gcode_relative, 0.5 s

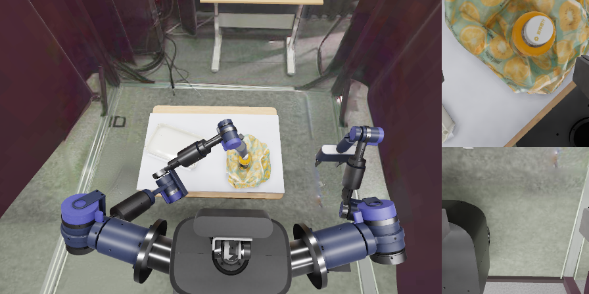R 411 -475 185, 2 1 -100, 1 -100 -1, 90. L 466 -34 229, 16 -17 -97, -73 -68 0, 90. Camera -122 16 1380, 46 2 -89, 2 -100 -1

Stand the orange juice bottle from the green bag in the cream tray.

T2 G91 G1 X6.7 Y-33.5 Z-7.1 A0.1 B0.0 C0.1 S89.6
